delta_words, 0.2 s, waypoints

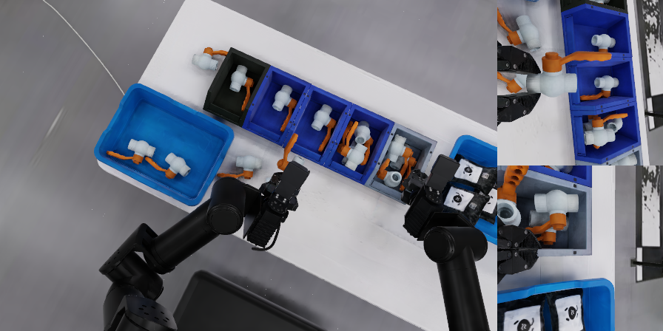R 448 1340 233, 25 82 52, 90 0 -43, 3. L 97 1290 209, 25 83 51, 86 6 -51, 29. Camera 1410, 0 98 19, 100 0 0

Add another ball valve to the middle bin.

R right 0 tipaway 0 close 3 L right 13 down 4 away 24 tipnear 1 ccw 1 close 29
